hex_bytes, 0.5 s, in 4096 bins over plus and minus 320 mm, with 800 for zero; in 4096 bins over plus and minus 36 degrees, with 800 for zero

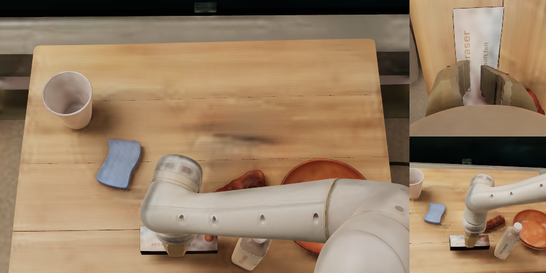R -51 1261 319, 0 100 -1, -1 1 100, 49. Camera 1326, 0 92 39, 100 0 0

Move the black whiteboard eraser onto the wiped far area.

7E0A447728017FE803F32
